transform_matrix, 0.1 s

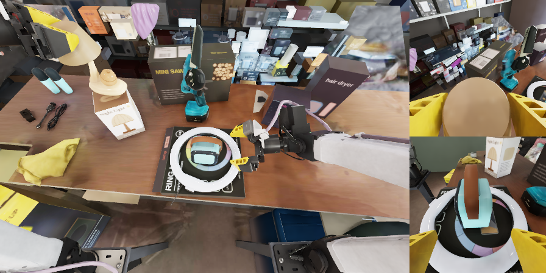R 299 -112 116, 11 93 -36, 99 -11 1, 93. L 485 318 375, 68 -67 -30, -72 -69 -8, 74. Camera 63 -7 548, 54 -2 -84, -2 -100 1
right matrix: 0.028 0.994 0.107 0.299 0.357 -0.110 0.928 -0.112 0.934 0.012 -0.358 0.116; gripper: 0.093
left matrix: 0.153 -0.715 0.682 0.485 -0.273 -0.694 -0.666 0.318 0.950 -0.084 -0.301 0.375; gripper: 0.074

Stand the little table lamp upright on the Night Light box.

right matrix: 0.041 0.995 0.091 0.298 0.340 -0.100 0.935 -0.108 0.939 -0.007 -0.343 0.117; gripper: 0.094
left matrix: 0.170 -0.733 0.658 0.482 -0.263 -0.678 -0.687 0.316 0.950 -0.057 -0.308 0.343; gripper: 0.034
